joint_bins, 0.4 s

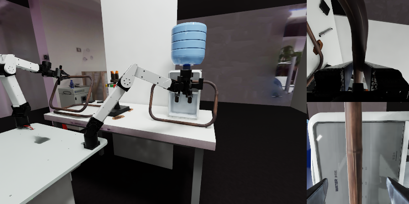R joints -52 129 107 21 -51 89, 488 -693 290, 100 0 0, 0 0 -100, 65. L joints 26 77 65 -8 45 98, 414 358 319, 89 -38 -26, 29 3 96, 20. Camera -436 -820 377, 90 37 -23, 38 -92 -1

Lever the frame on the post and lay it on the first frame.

128 128 128 128 128 128 189 110 160 160 98 99 127 0
